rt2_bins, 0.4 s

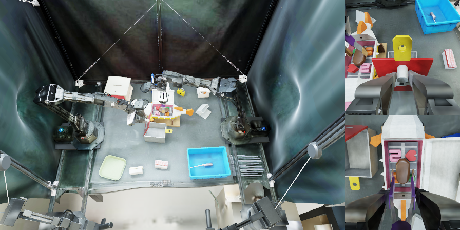R 123 -11 194, 0 7 -100, 99 -10 -1, 33. L 1 95 183, -10 -72 -69, -99 13 0, 18. Camera -690 -14 1340, 53 -3 -85, -4 -100 1

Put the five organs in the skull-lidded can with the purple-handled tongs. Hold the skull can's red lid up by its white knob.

0 128 128 122 128 128 128 127 128 128 128 127 128 128 198
